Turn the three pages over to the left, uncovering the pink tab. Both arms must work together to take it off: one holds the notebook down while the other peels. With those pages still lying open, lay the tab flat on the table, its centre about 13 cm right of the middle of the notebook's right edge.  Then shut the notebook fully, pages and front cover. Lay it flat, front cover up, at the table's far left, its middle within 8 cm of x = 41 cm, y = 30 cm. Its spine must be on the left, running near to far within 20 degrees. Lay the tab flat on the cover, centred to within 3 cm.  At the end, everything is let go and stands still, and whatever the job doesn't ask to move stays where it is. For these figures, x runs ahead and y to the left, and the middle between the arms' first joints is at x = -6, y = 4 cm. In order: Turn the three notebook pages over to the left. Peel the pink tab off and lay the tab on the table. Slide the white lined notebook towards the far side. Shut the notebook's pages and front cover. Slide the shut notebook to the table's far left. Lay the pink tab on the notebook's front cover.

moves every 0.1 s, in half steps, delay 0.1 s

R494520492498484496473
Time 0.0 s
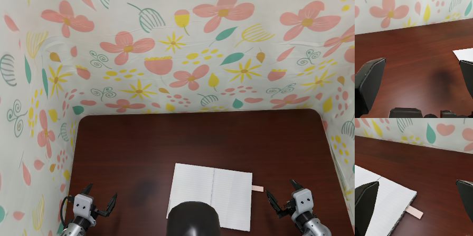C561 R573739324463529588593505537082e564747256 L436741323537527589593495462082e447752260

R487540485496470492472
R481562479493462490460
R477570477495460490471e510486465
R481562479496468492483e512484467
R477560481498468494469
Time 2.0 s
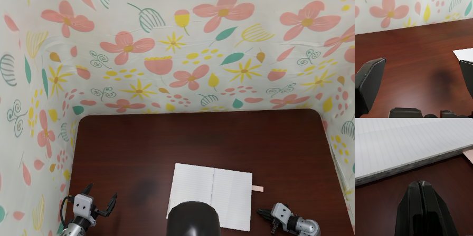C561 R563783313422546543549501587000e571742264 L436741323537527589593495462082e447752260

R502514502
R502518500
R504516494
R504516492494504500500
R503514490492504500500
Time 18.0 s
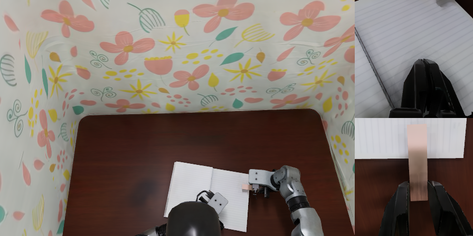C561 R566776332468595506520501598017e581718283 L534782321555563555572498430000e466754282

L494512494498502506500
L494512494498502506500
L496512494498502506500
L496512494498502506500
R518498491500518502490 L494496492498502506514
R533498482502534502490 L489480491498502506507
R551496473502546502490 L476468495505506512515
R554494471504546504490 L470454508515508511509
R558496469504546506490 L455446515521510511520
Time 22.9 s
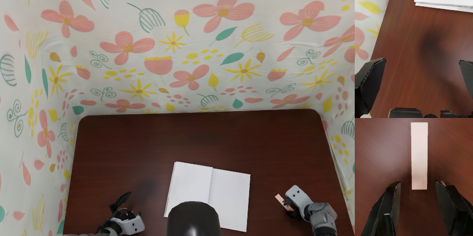C561 R593780315479593530581500558035e586713265 L458763317543549576531571437081e426697272

hold
hold
hold
hold
R494492498505488510512
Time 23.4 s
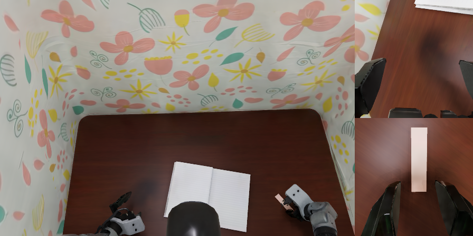C561 R593779315478593530581500559035e586713265 L458763317543548576531571437081e426697272

R488484497509476518512
R472482498513468523517
R458488498515466523512
R448494497515464523517
R446498499517464523512
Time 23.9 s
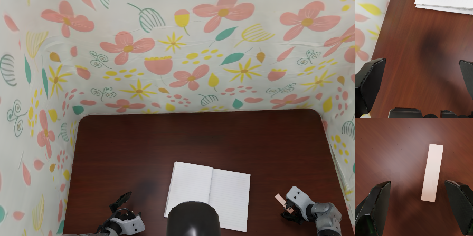C561 R586777315457585531566506575062e586716264 L458763317543548576531571437081e426697272

R444502499515464523517
R444504499515464523512
R446508497515464523508
R446512493513464523500
R446512493513464523500
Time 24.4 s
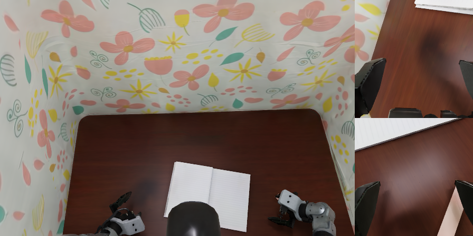C561 R573777316435571527543505590080e583724267 L458763317543548576531572437081e426697272

R447514491513464521500
R447516491511464521500
R447516489511464521500
R461528490507476514500
R473538489502490504500
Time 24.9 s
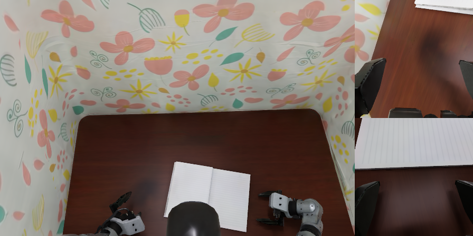C561 R562779316419557516519499598080e577732275 L458763317543548576531572437081e426697272

R485534491
R496520492496496502500
R470510502
R436508510498496504500
R442506505498496504500
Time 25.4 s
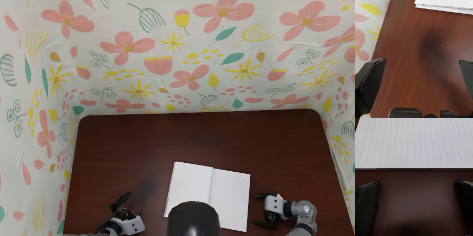C561 R558783317419556517520499598080e575734278 L458763317543548576531572437081e426697272

R434506502496494502500e520476491
R422506506498494502500e512480503
R434508500494496502500
R424508498494496504500
R422508500494494500500
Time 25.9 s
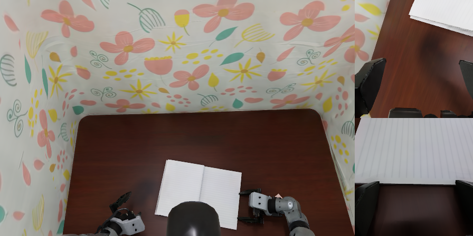C561 R546783319418556516518498598080e578730276 L458763317543548576531572437081e426697272

R436508498496494500500
R432510496494494500500
R424510498496494500500
R432510494494494500500
R429512492494494500500
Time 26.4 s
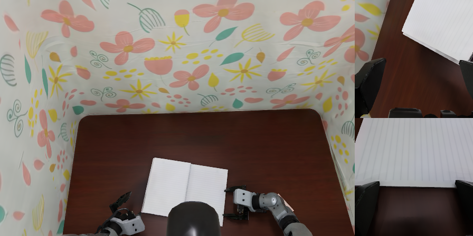C561 R532782322418555514515498599080e578730279 L458763317543548576531572437081e426697272

R423512492494494500500
R433512492494494498500
R431514490494494498500
R427514492494494498500
R437514490494494498500
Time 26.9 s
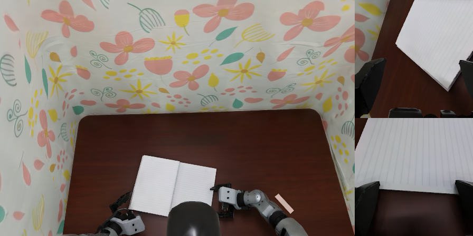C561 R518782323417554511512498599080e575732282 L458763317543548576531572437081e426697272

R457514488494496496500e482520505
R465514488496498496500e484518501
R479500489496498496493
R501490486496498496493
R497466488496498498479
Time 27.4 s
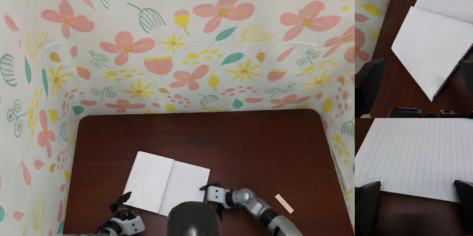C561 R513782323418556510511499599075e573733283 L458763317543548576531572437081e426697272

R484444493498500500482
R472450496498498504490
R476468497
R484488499
R486490499
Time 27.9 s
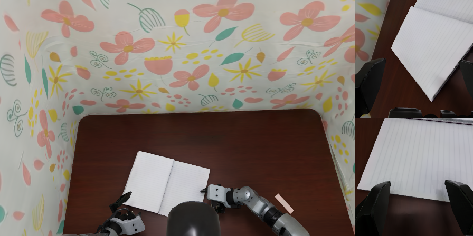C561 R513776322419558509512501599057e575730283 L458763317543548576531572437081e426697272

R488490499
R488490499
R488490499
R492494500
R496498500
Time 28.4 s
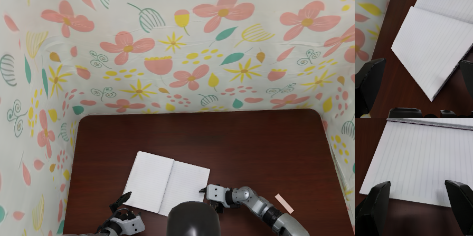C561 R512775322418557509511501599057e575729284 L458763317543548576531572437081e426698272

hold
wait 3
R498488500497510490491 L506506498511506511500
R496474500495520482491 L512512495519512521500
R476480497493526474487 L523520489524516531500
R456494497490526473491 L531522486526516533500
